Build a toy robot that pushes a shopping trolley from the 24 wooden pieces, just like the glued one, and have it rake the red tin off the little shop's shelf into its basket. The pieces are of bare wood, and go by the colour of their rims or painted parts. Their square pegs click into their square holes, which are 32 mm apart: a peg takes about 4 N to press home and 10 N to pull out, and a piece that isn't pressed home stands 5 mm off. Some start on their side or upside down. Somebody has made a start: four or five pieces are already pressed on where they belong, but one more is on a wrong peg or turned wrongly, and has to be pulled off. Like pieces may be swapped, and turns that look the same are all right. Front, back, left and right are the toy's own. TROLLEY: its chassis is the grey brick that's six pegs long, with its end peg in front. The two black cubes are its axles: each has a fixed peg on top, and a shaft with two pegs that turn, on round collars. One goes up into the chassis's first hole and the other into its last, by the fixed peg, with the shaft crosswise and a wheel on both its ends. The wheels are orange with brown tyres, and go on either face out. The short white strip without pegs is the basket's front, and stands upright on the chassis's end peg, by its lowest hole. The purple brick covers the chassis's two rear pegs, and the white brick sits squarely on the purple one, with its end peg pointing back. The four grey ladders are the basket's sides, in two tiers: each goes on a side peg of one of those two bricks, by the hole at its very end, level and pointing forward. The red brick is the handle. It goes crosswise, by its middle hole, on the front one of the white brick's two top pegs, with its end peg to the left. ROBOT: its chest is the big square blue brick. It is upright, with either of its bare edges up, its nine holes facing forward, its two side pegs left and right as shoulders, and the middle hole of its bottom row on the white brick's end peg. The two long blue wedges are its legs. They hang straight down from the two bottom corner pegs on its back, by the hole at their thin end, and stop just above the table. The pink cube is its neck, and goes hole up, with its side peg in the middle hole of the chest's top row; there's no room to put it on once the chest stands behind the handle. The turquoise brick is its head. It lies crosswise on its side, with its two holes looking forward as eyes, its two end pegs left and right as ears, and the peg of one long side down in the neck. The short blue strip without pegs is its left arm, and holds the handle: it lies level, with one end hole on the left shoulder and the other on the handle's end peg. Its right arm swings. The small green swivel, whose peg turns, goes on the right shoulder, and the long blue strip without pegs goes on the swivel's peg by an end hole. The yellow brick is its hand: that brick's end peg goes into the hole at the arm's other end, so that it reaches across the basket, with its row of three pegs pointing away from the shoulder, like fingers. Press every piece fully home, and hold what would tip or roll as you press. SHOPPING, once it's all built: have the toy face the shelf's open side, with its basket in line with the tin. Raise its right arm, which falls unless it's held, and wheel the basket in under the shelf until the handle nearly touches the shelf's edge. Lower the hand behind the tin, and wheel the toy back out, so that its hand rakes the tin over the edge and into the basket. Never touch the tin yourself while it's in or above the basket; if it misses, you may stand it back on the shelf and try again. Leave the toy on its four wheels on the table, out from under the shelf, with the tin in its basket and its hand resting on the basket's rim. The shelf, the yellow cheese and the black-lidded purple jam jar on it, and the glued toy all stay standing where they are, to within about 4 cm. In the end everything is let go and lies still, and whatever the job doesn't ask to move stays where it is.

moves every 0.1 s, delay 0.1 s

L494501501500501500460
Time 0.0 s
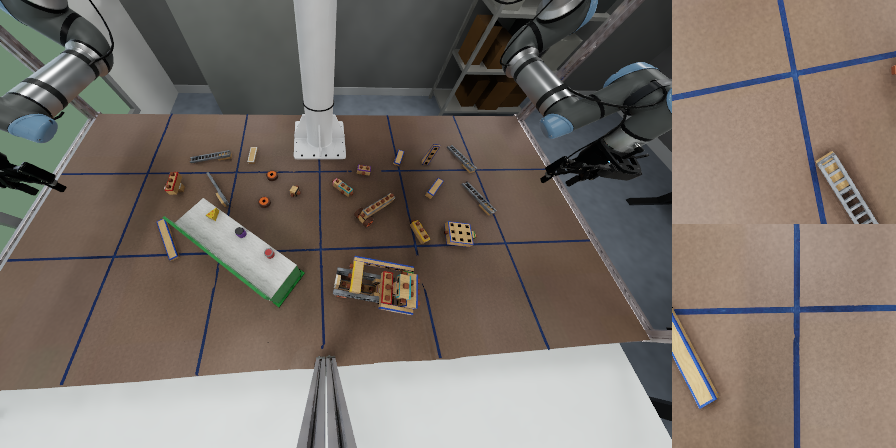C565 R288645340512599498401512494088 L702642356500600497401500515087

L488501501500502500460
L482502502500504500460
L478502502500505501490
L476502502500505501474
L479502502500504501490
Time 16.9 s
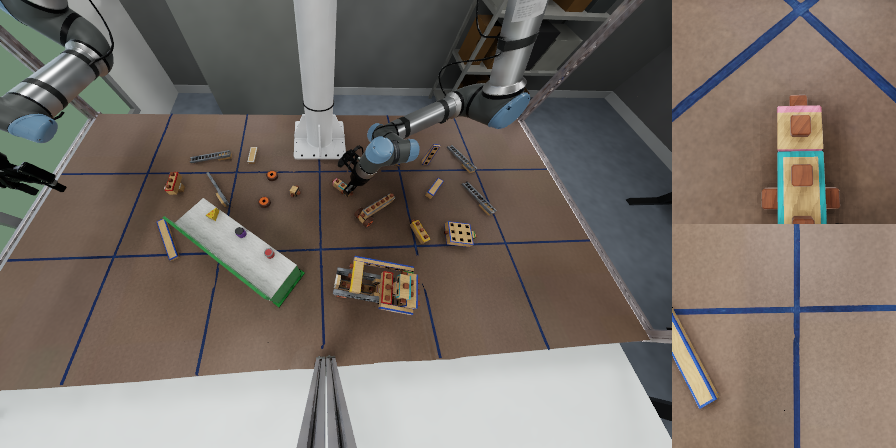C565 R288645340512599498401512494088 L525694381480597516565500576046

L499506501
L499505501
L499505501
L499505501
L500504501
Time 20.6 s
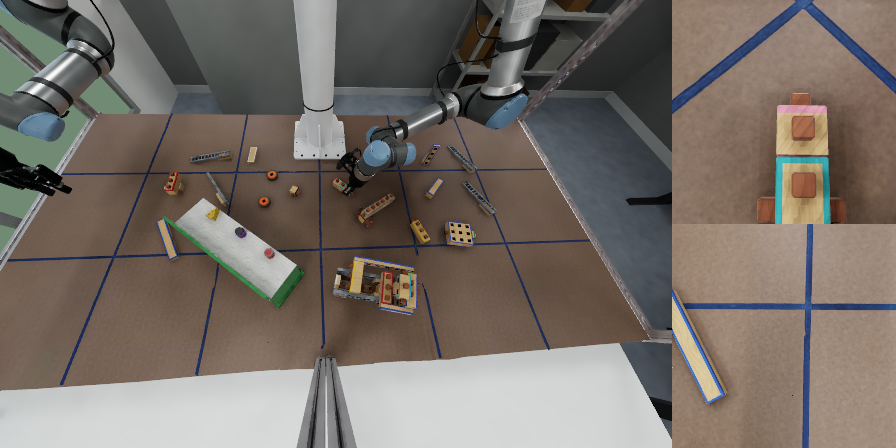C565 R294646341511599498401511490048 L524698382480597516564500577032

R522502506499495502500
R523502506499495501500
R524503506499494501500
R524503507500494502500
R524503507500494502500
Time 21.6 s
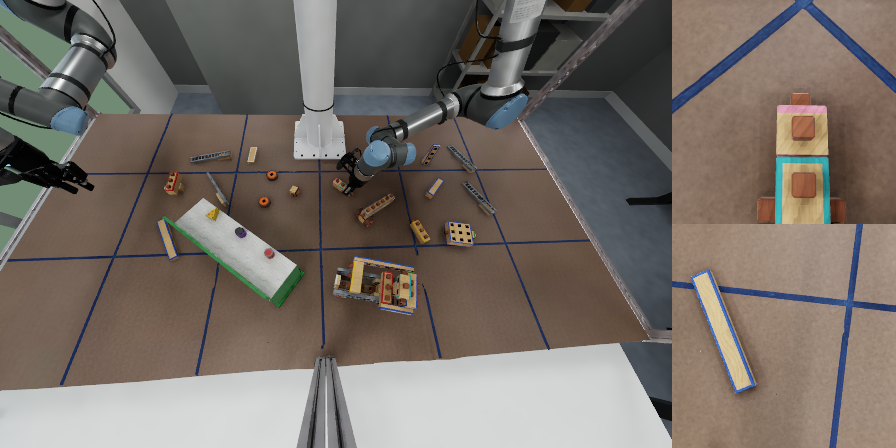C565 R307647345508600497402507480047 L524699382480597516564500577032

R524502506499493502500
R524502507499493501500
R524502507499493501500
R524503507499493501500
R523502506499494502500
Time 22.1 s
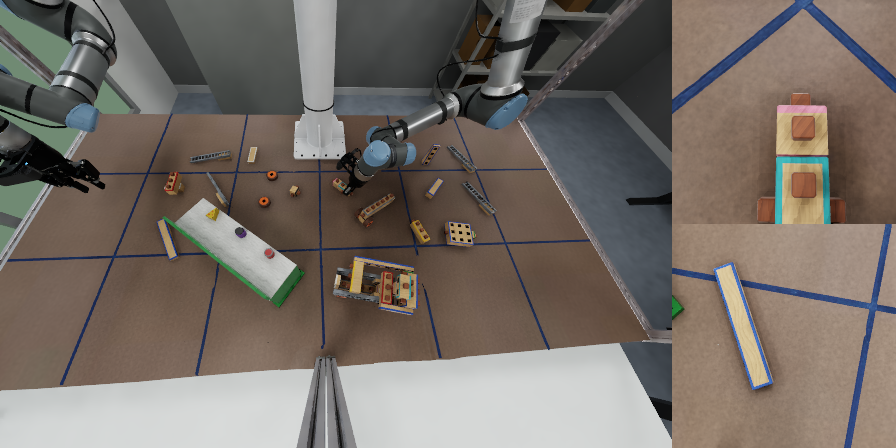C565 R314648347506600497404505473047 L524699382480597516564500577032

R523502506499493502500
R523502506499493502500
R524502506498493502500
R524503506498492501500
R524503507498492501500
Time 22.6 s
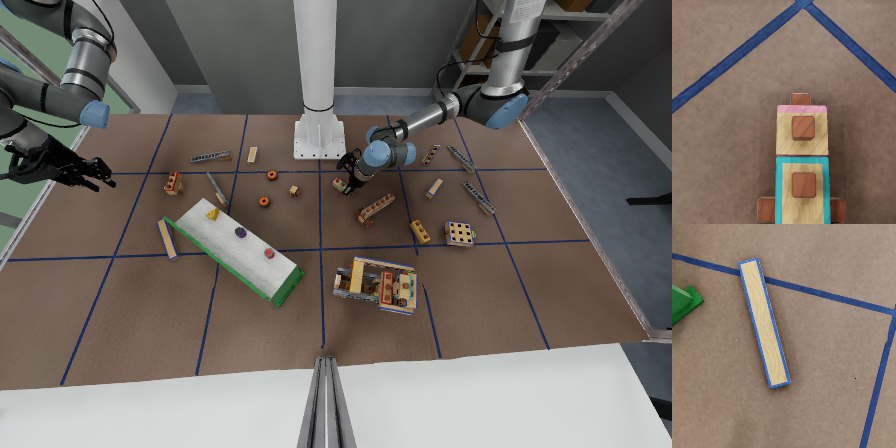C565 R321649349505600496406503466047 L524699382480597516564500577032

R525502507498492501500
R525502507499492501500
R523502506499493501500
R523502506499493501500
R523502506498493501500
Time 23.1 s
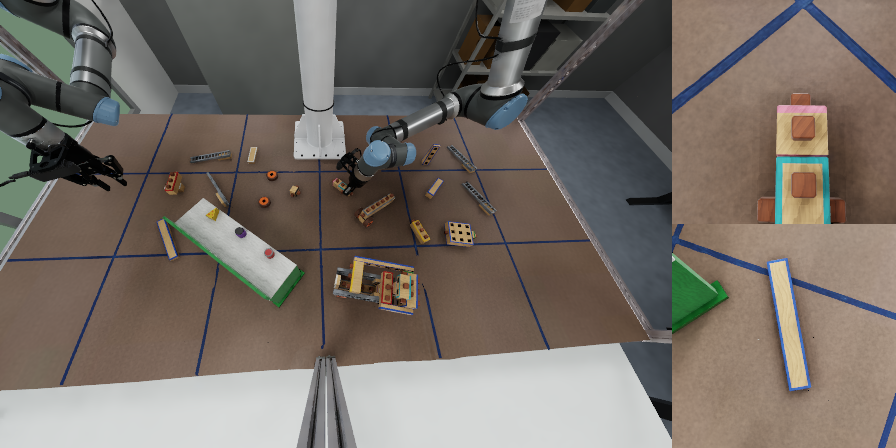C565 R329650351504600495409501458047 L524699382480597516564500577032

R524502506498492501500
R524502506498492501500
R525502507498491501500
R525502507498491501500
R525502507498491501500
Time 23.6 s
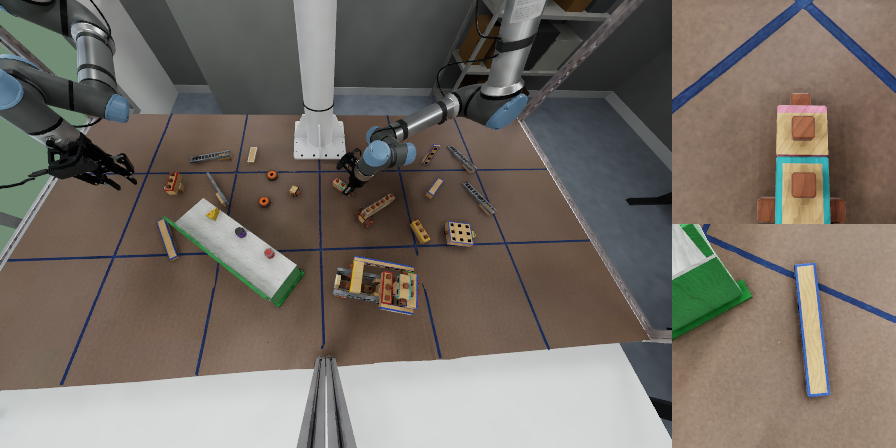C565 R335650353503600494413500451047 L524699382480597516564500577032

R523502506498492501500
R523502506498492501500
R523502506498492500500
R524502506498492500500
R524502507498492500500
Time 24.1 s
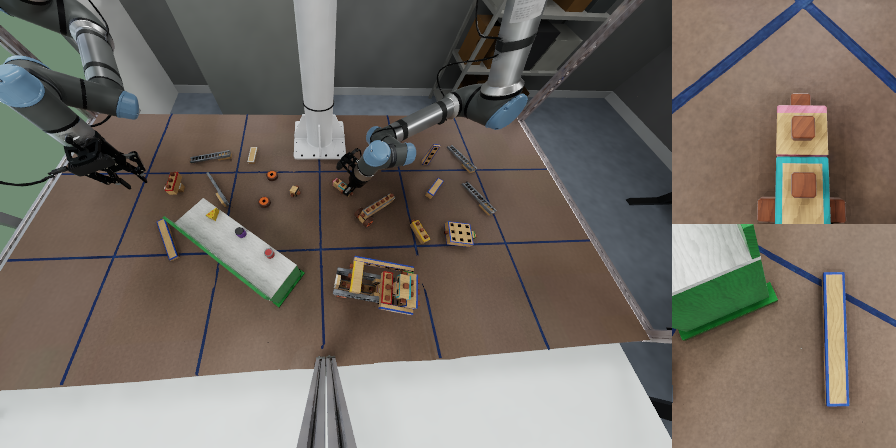C565 R342651354503600492417498444047 L524699382480597516564500577032

R525503507498492500500
R525503507498491500500
R525503507498491500500
R523502506498492500500
R523502506498492500500
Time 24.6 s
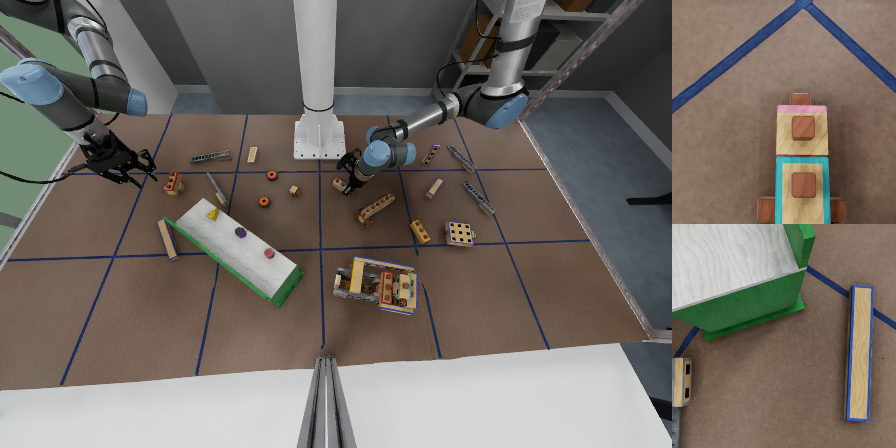C565 R349652356504599490422497437047 L524699382480597516564500577032

R523502506498492499500
R523502506498492499500
R524502506498491499500
R524502506497491499500
R525502507497491499500
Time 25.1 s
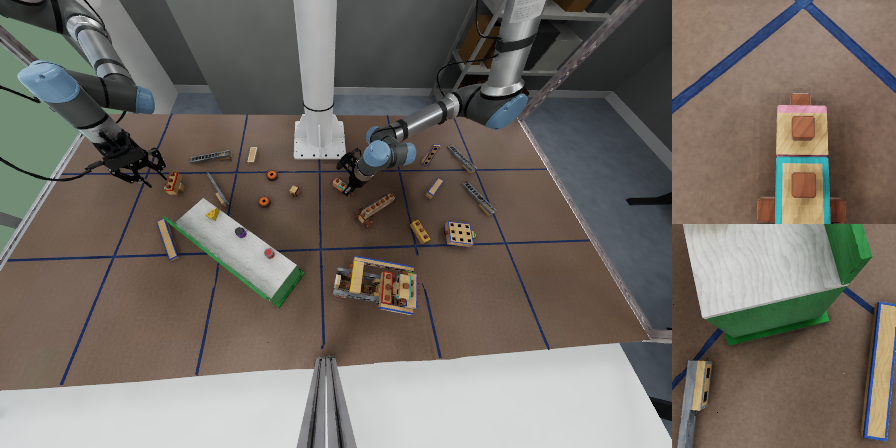C565 R356653358505599489428496431047 L524699382480597516564500577032

R525502507497491499500
R522502506498492499500
R522502506498492499500
R522502506498492498500
R524502506498492498500
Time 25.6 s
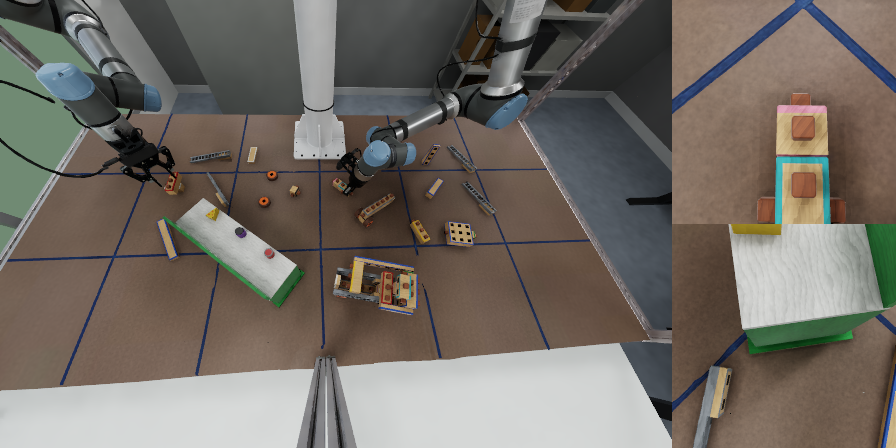C565 R363653360507599487434495425047 L524699382480597516564500577032

R524502507498492498500
R525502507498492498500
R525502507498492498500
R525502507498492498500
R523501506498492498500
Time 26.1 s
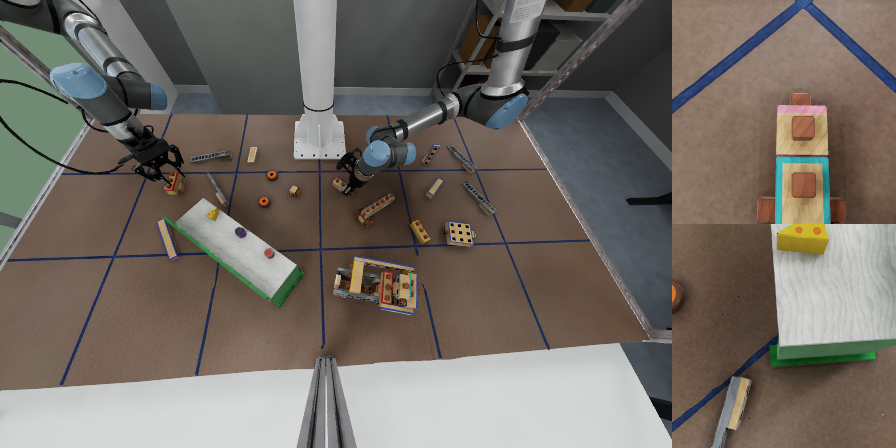C565 R370654362510598485440495420047 L524699382480597516564500577032

R524501506498492498500 L500498500
R524501506497492497500 L500496500
R525501506497492497500 L500494500
R525502506497492497500 L500492500
R525502507498492497500 L501492500
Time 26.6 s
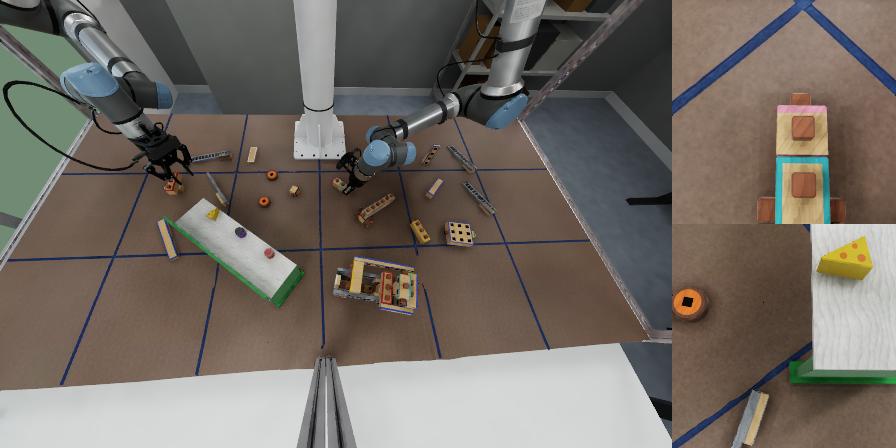C565 R377655363514598484447494416047 L524698382480597516564500577032

R525502507498492497500 L501491500
R526502507498492497500 L501491500
R525501506498492497500 L501491500
R525501506498493497500 L499490500
R525501506498493496500 L498488500500498501490
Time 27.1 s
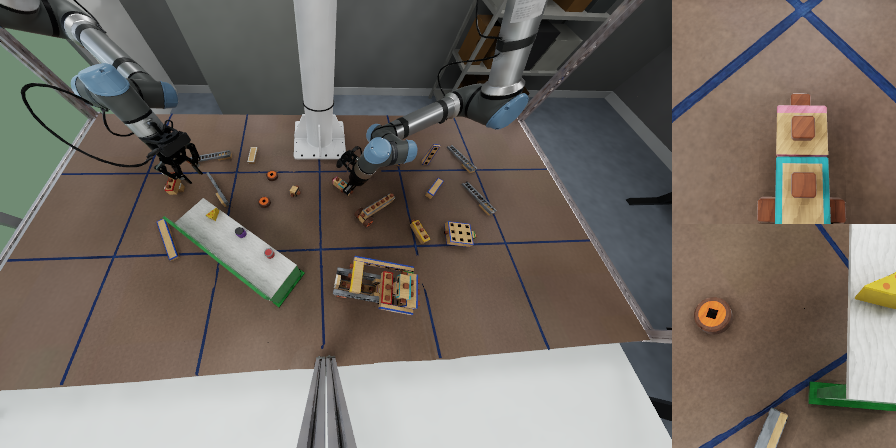C565 R384656365518597483453494412047 L524695381481597516564500577032

R525502506498493496500 L498486500
R525502507498493496500 L497484500500497501490
R525502507498493496500 L497484500501496501490
R525503507498493496500 L497483500501496501490
R525503507498493496500 L497483500501496501490
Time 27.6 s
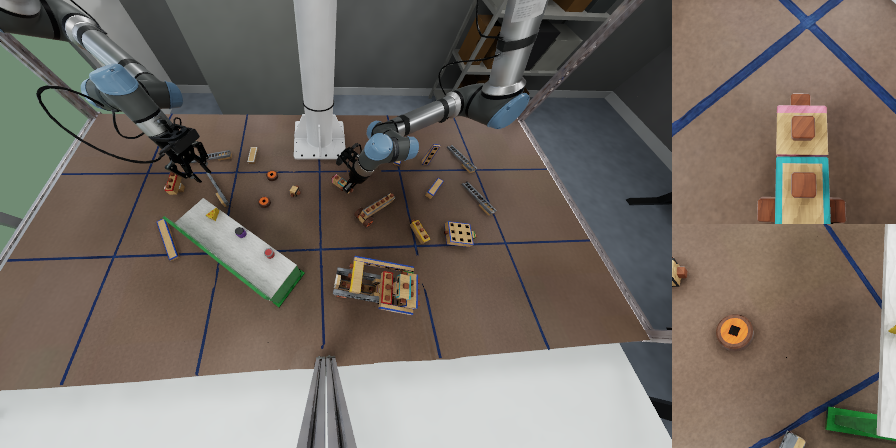C565 R391656367523596483459493409047 L523691381479597516562501578032

R523503506498493496500 L497484500500496501490
R523503506499493496500 L494486500500495502490
R523503506499493496500 L492487500500494502490
R524503506499494496500 L489488500500493502490
R525503507499494496500 L487488499500493502490
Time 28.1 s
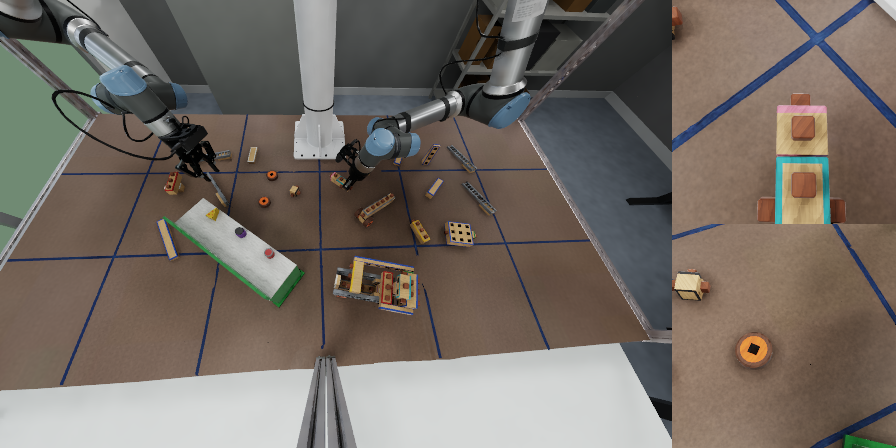C565 R398657369528594483466494406047 L522687382477596515558501581032

R525502507499494496500 L486488499500492503490
R525502507499494496500 L484488499500492503490
R525502507499494496500 L484488500500492503490
R523503506499494496500 L485488500500493502490
R523503506499494496500 L484490500500493502490
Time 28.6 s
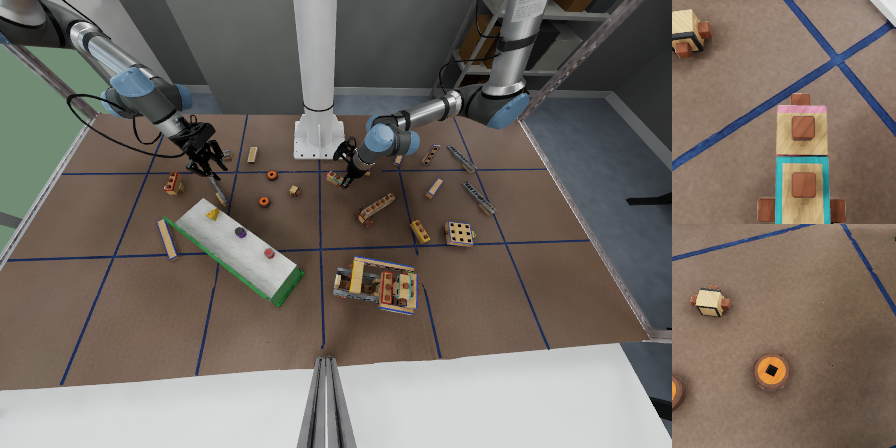C565 R405657371533593484471494404047 L518683381474596513551502586032

R523503506499494496500 L483491499500493502490
R524503507499495496500 L482492499500493503490
R525503507499495496500 L481493499500492503490
R525503507499495495500 L481493499500492503490
R525503507499495495500 L481494499500492502490
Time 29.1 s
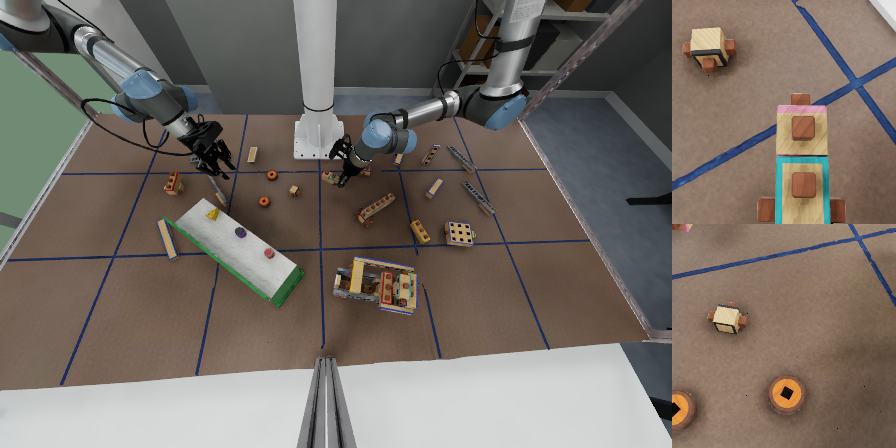C565 R412658373538591485476494403047 L513681381470595511544503590032

R525503507499495495500 L482495499500492502490
R523502506499495496500 L483495499500493502490
R523502506499495496500 L482496499500493502490
R523502506499496496500 L481496499500493502490
R524503507499496496500 L480496499500492502490
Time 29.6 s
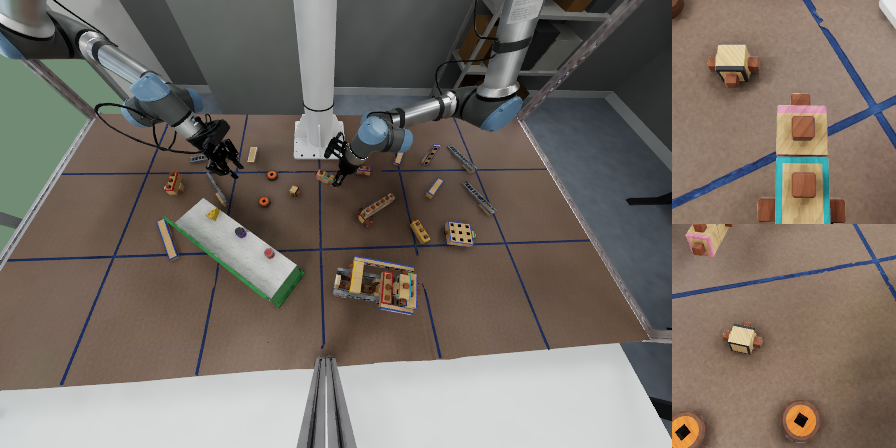C565 R419659375543589486481494402047 L507679381468594509537504593032

R525503507500496496500 L479497499500492502490
R525503507500496496500 L479497499500492503490
R525503507500496496500 L479497499500492503490
R525503507500496496500 L479497499500492503490
R523503507500496496500 L480497499500493502490
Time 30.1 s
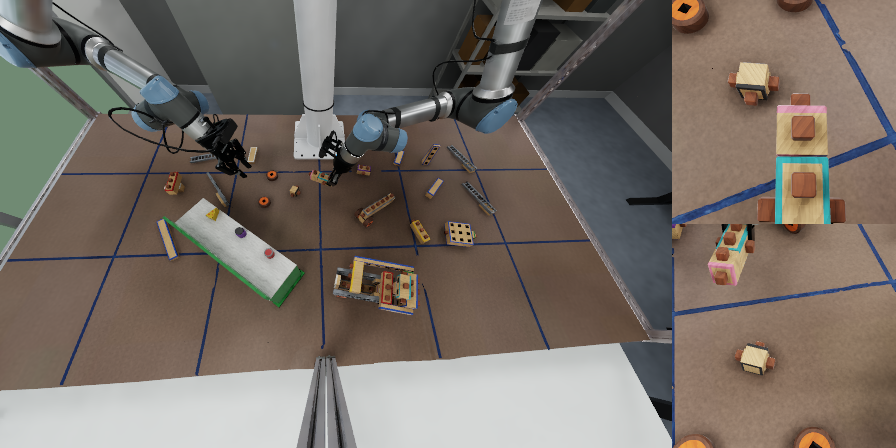C565 R427659377547587488485494401047 L501678380465593506529505596032

R523503507500496496500 L479496499500493502490
R523503507500496496500 L478496499500493502490
R524503507500497496500 L477496499500492502490
R524502507500497496500 L477496499500492502490
R523502506500497496500 L478496499500493502490
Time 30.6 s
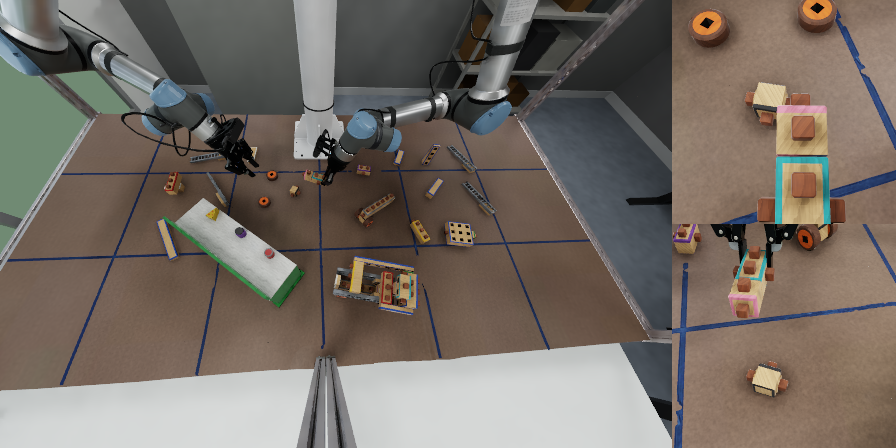C565 R433660379551585490488495401047 L495677380462593504521505598032

R521502506500498497500 L479496499500493502490
R520502505500498497500 L481497499501494502490
R518502505500498498500 L483497499500495502490
R516502505500498498500 L484497500500495502490
R514502504 L487498500500496501490
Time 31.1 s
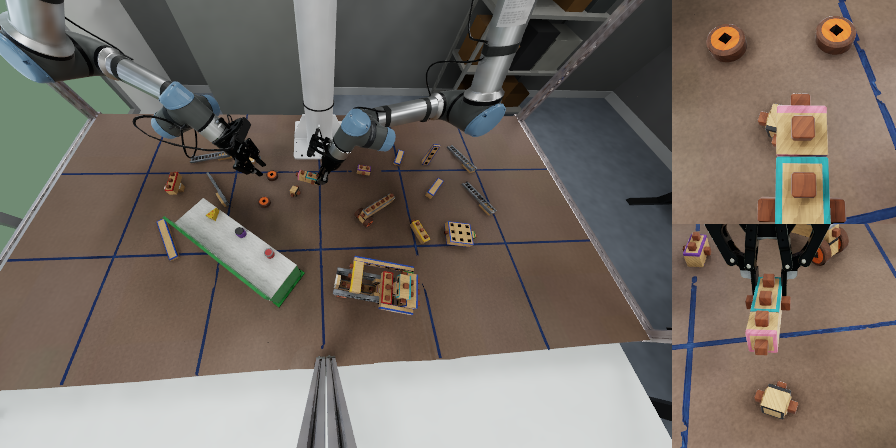C565 R439661380554584491490495401047 L489676380460592501515505599032

R512502504500498498500 L488498500500497501490
R511502503 L489498500500497501490
R510501503 L490497499
R510501503 L490497499
R509501503500499499500 L491497499500498501490
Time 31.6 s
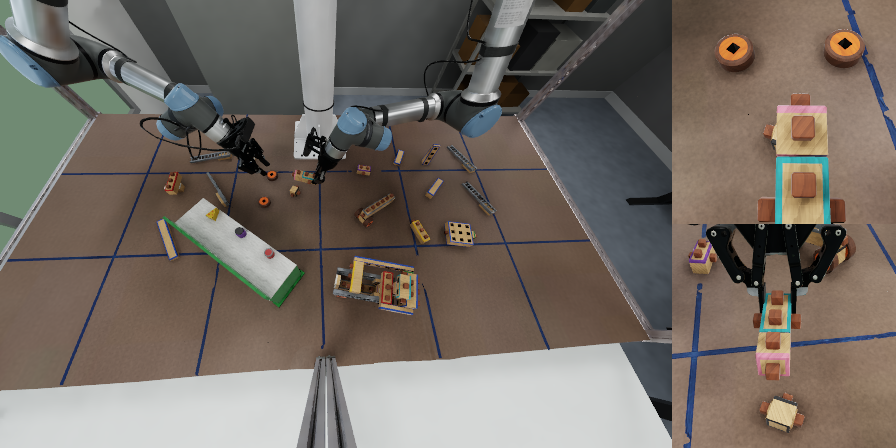C565 R443661381555583492492495400047 L486675380459591500512505599032

R508501502 L492498500
R507502502 L493499500
R507502502 L493499500500498500490
R506502502500499499500 L494499500
R506501502 L494499500
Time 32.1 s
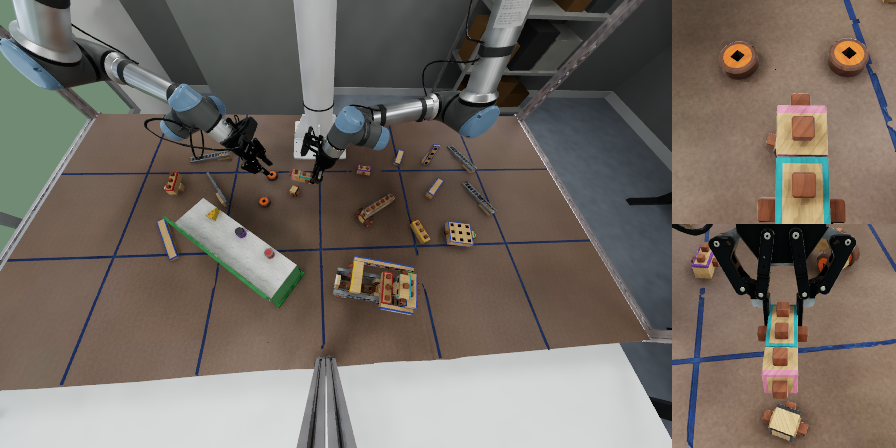C565 R445661382556583492492495400047 L483674380459591499510505599032

R505501501 L495499500500498500490
R505501501 L495499500
R505501501 L496499500
R505501502 L496499500
R505501502 L496499500
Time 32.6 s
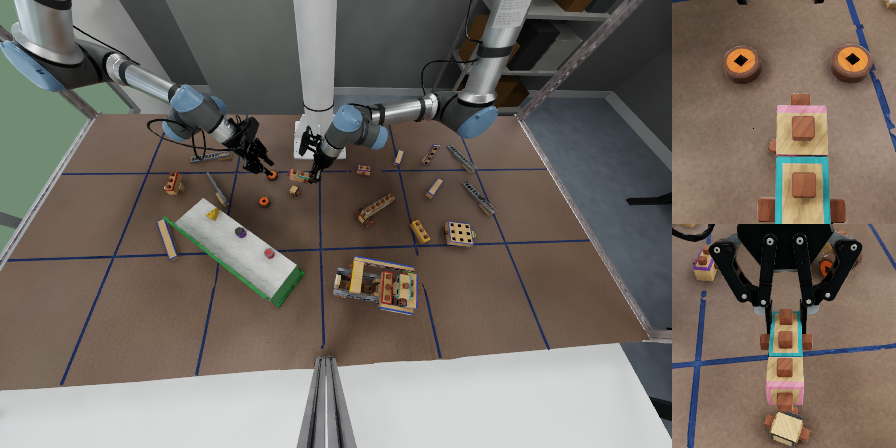C565 R446661382556582492493495400047 L482673380459591499509505600032

R504501502500500499500 L496500500500499501490
R504501501 L496500500
R504501501 L496500500
R505501501 L495499500
R504501501 L496499500500499500490
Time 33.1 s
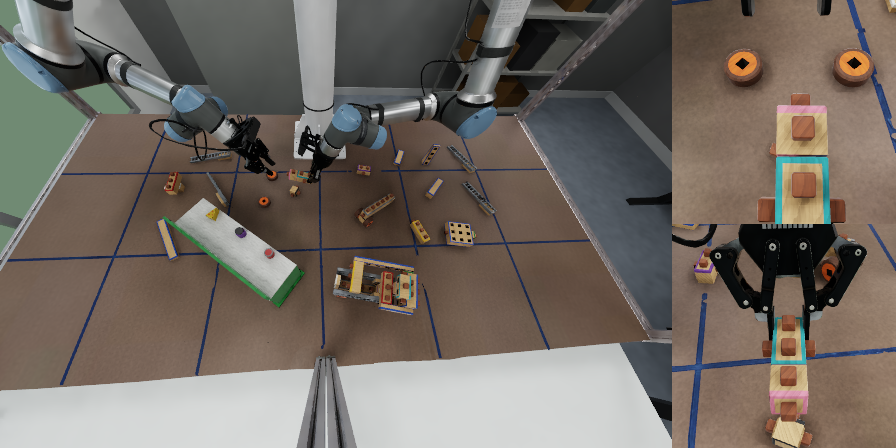C565 R448661382557582492493495400047 L481673380458591499508505600032

R503501501 L497499500
R502501501 L498500500
hold
hold
hold
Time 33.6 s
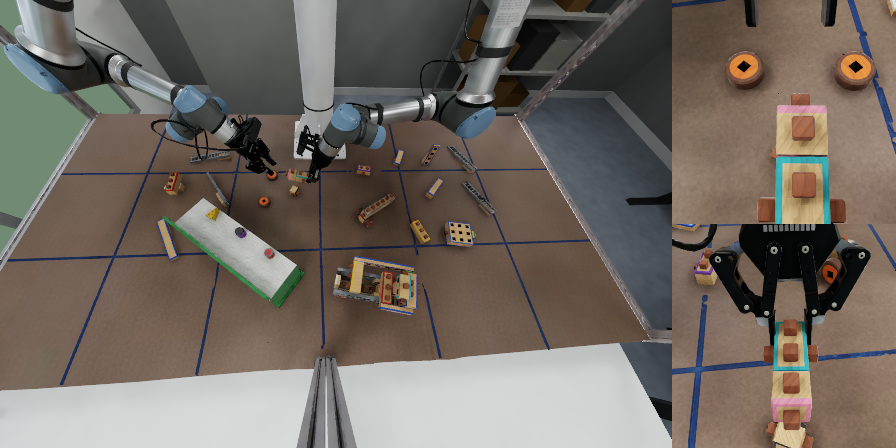C565 R448662383557582492493496400047 L480673380459591498507505600032

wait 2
R506501501
R511502502
R516503503
R518504503
R516503503
R515505502
R513507501
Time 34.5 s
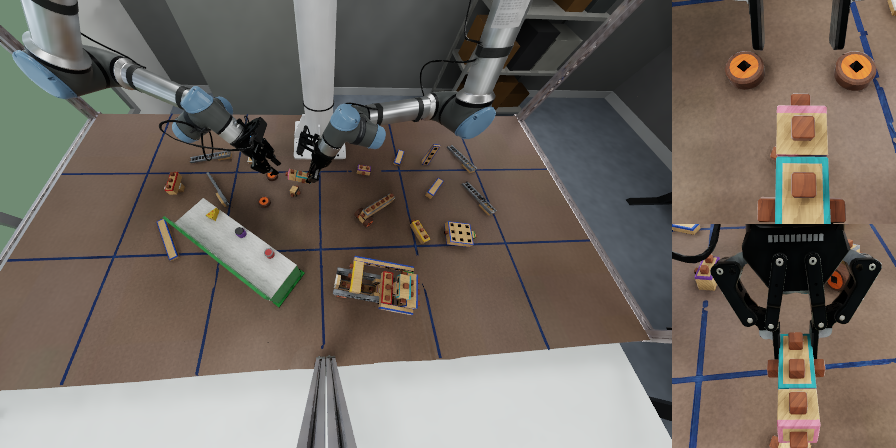C565 R453663384557582492493495400047 L480673380459591498507505600032

R512508500
R511509500
R510508500
R509508500
R507507500
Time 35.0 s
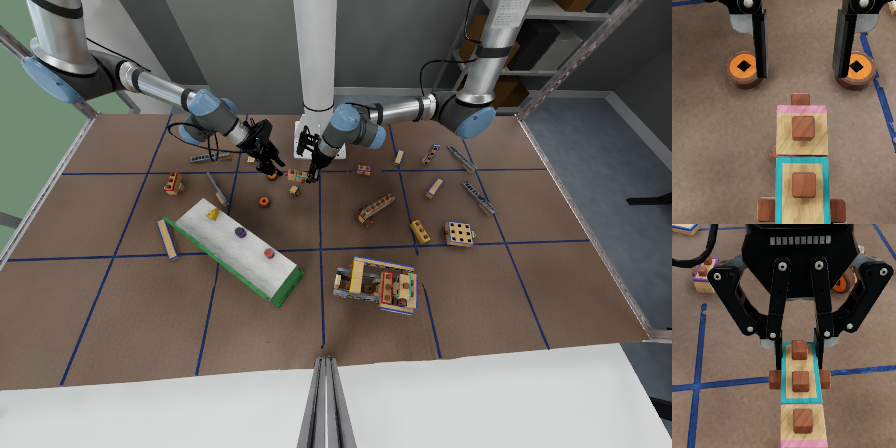C565 R457665384557582492493495400047 L480673380459591498507505600032

R506506500
R505506500
R504506499
R504506499
R503506499
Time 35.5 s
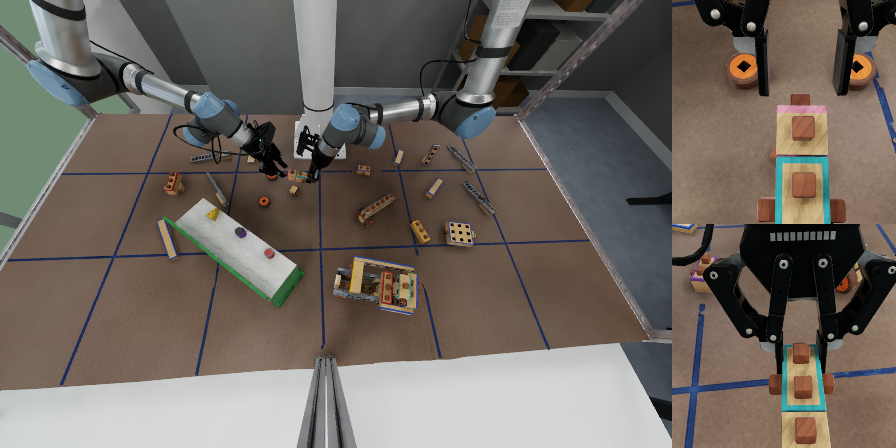C565 R459667384557582492493496400047 L480673380458591498507505600032

R503505499
R503505500
R503504500
R502504500
R502503500
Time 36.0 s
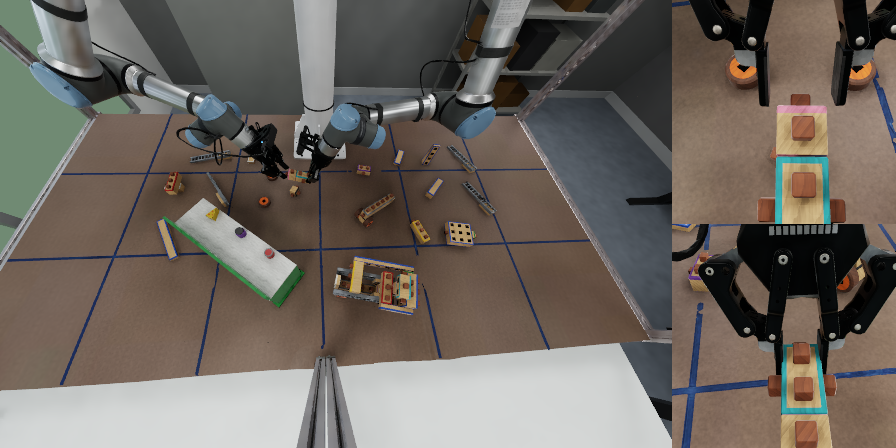C565 R459668383557582492493496400047 L480673380458591498507505600032

R502503500
R502503499
R502503499
R502503499
R502503499
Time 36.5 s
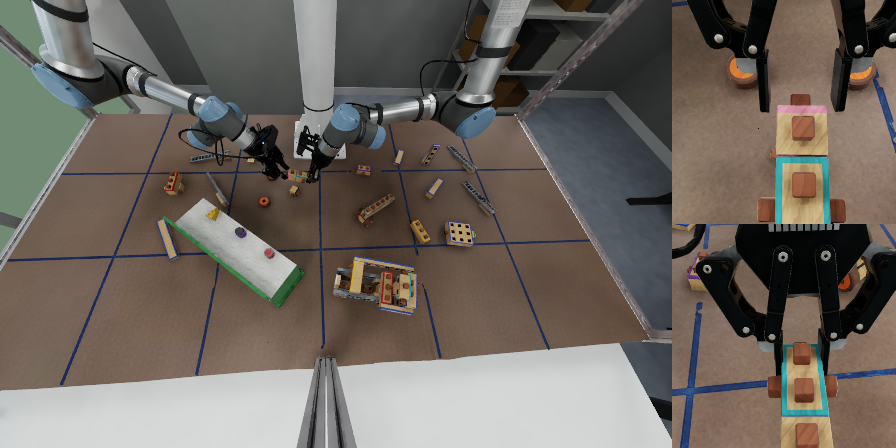C565 R460669383557582492493496400047 L480673380458591498507505600032

R502503500
R502504500
R502503500
R501502500
hold
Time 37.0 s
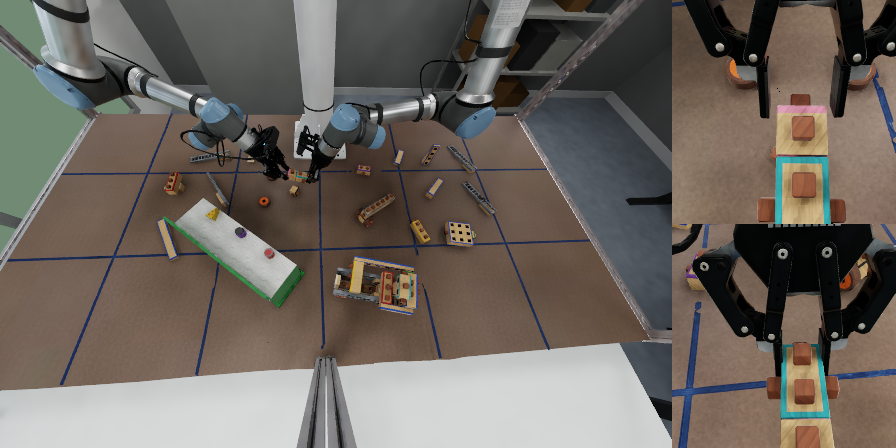C565 R461670383557582492493496400047 L480673380458591498507505600032

R500500500499500500460
R500500500499500500460
R500500500499500500460
hold
R500499500500500500461
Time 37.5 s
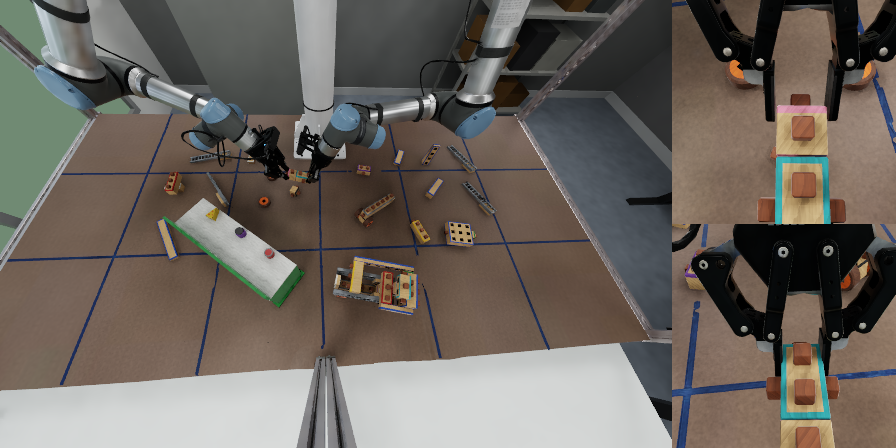C565 R461671383557582491493495400031 L480673380458591499507505600032

R500499500500500500469
R500499500500500500469
R500500500500500500469
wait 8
R500500500
R499500500
R498499500
R497499500
R496499501
R495499501
R494499501
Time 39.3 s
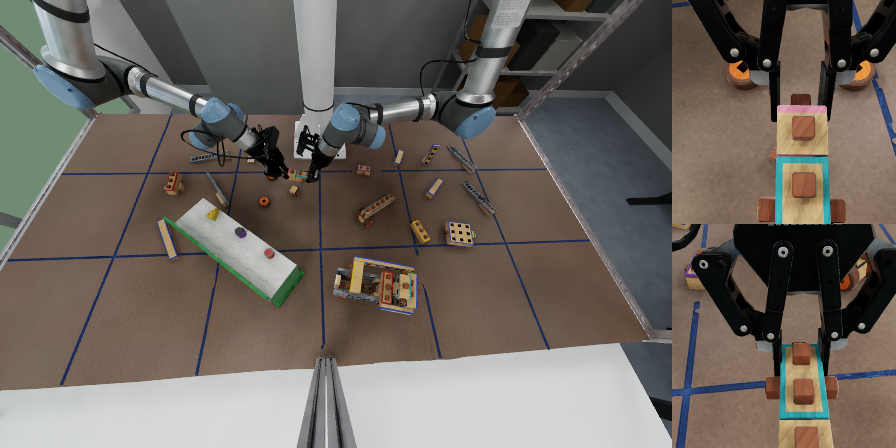C565 R461670383557581491493494400031 L480673380458591499507505600032

R494499500
R495500500
R496499500
R496499500
R495498500
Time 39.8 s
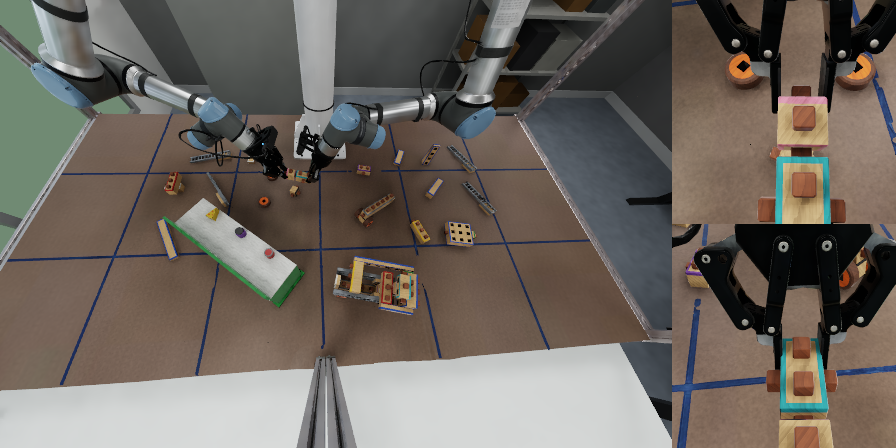C565 R459670383557582491493495400031 L480673380458591498507505600032

R495498500
R495498500
R495498500
R496498500
R496498499
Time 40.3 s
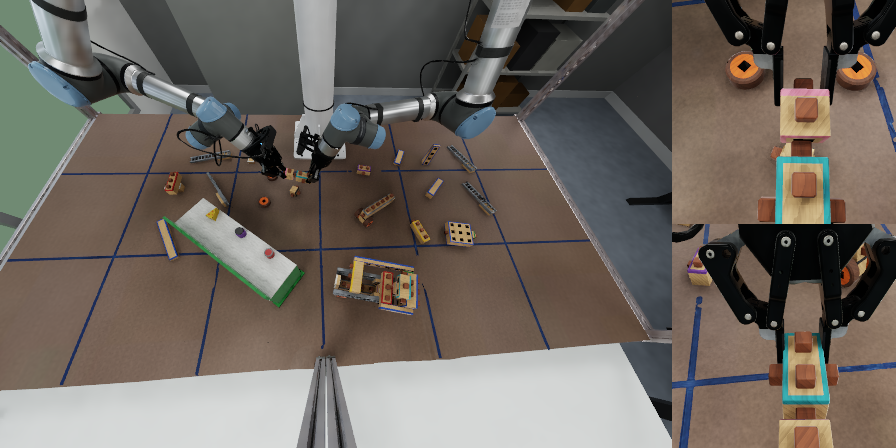C565 R458670384557582492493495400031 L480673380459591498507505600032

R496498499
R496498499
R495498499
R495498499
R496498499
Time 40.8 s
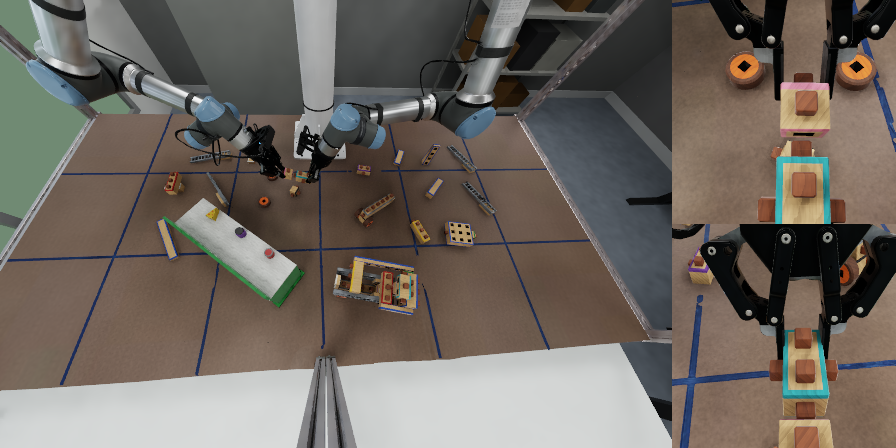C565 R457670384557582492493495400031 L480673380458591498507505600032

R497498499
R498499499
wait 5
L505502501
L511503502500502500490
L516505502500503499490
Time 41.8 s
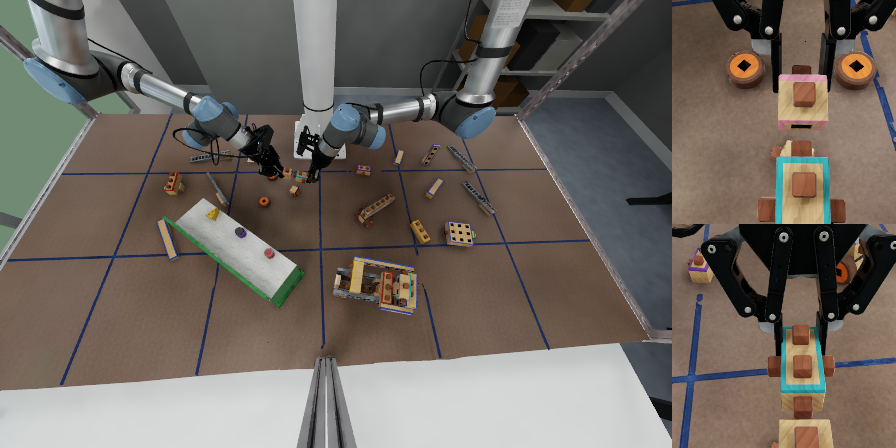C565 R456670384557582491493495400031 L481674380459591498507505600032

L520505503500504499490
L522505503500504499490
L520504503500504499490
L520503503500504499490
L521503503500505499490
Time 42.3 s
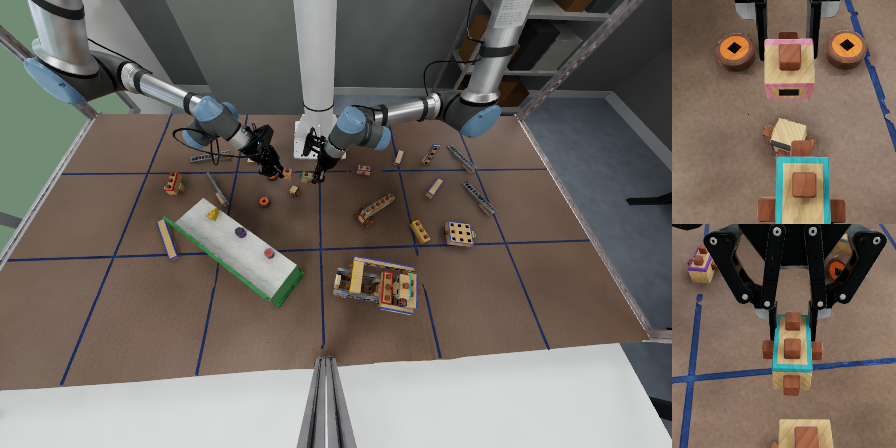C565 R456670384557582491493495400031 L487676381460592500511505599032

L522502503500505499490
L523503503500506499490
L523503503500506499490
L524503503500506499490
L524502503500506499490
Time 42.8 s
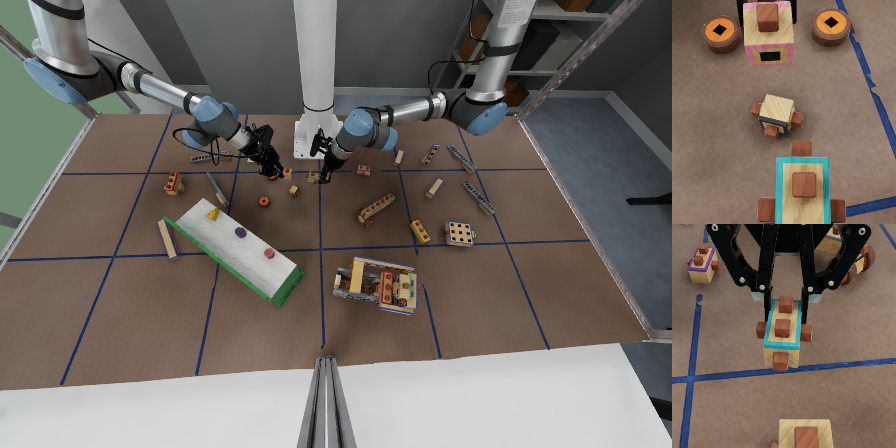C565 R456669384557582491493495400031 L494677382461592502516505599032

L522502503500506499490
L522502503500506498490
L522502503500506498490
L523502503500506498490
L523502503500507498490
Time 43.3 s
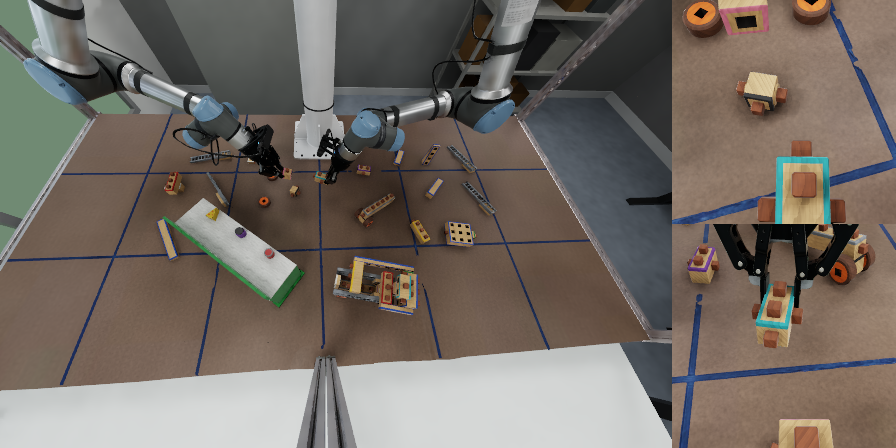C565 R456669384557582491493495400031 L501678383463593504523504597032

L524503503500507498490
L524503503500507498490
L524503503500507498490
L522502503500506498490
L522503503500506498490
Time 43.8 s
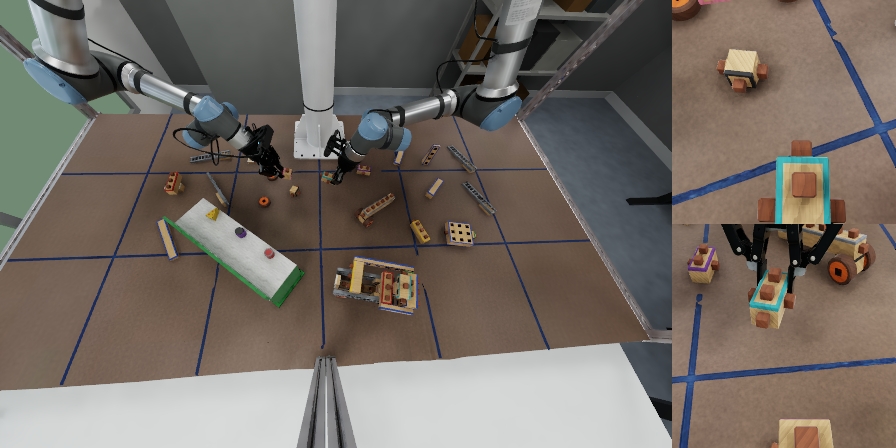C565 R456670384557582491493495400031 L508680384466594507530504595032

L522503503500507498490
L523504503500507498490
L523505503500508498490
L524505503500508498490
L524505503500508498490
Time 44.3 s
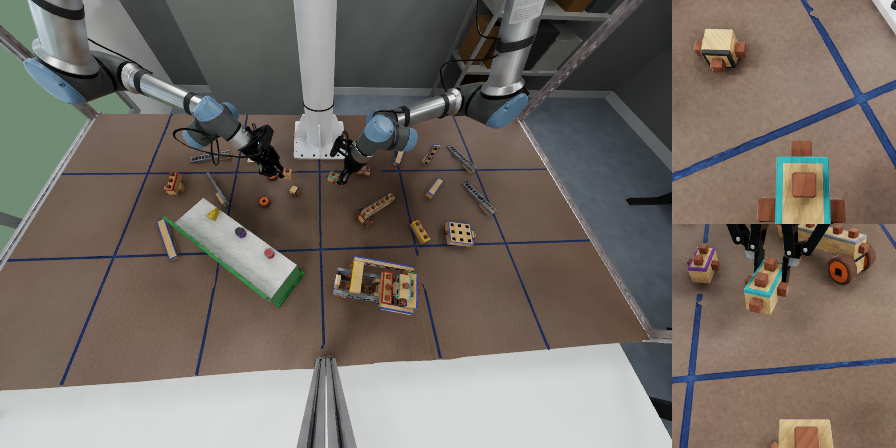C565 R456670384557582491493495400031 L515681384468594509537503593032

L524505503500508498490
L521504503500507498490
L520506503500507498490
L520508503500507498490
L519511503500508498490
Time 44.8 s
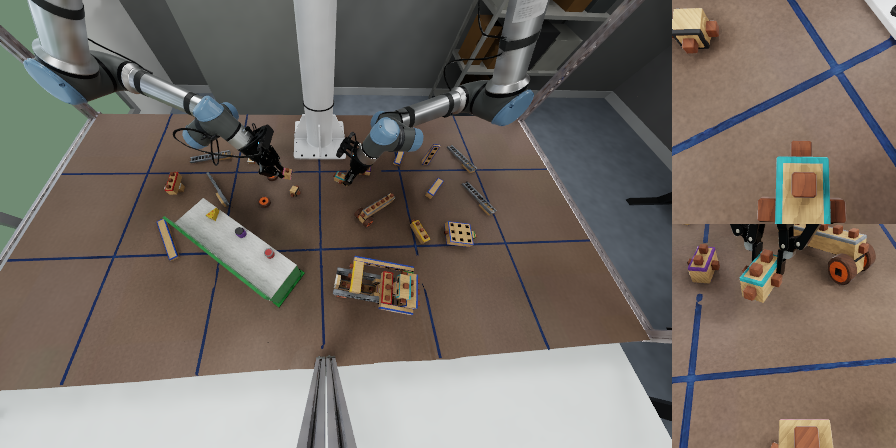C565 R456670384557582491493495400031 L522683385471595511544502590032

L520512502500508498490
L519513502500508498490
L519514502500507497490
L518513502500507497490
L515511502500506498490
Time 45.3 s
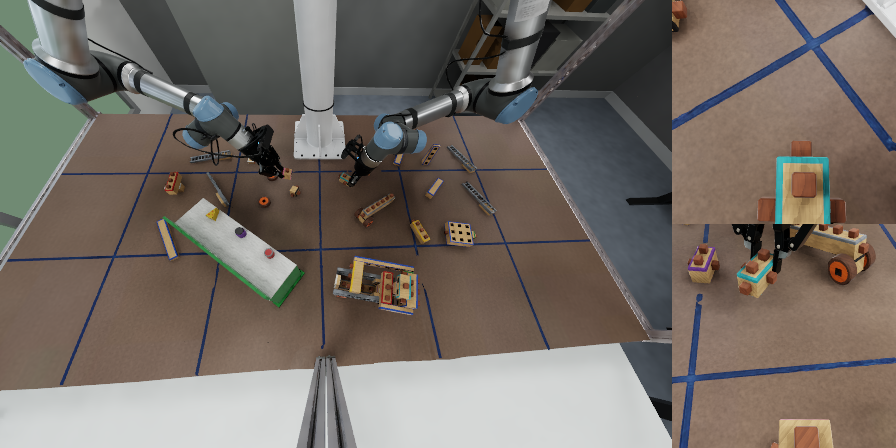C565 R456670384557582491493495400031 L527687386475596513551502586032

L511511501500505498490
L508511501500504499490
L506512500500503499490
L505512500500503499490
L503511501500503499490
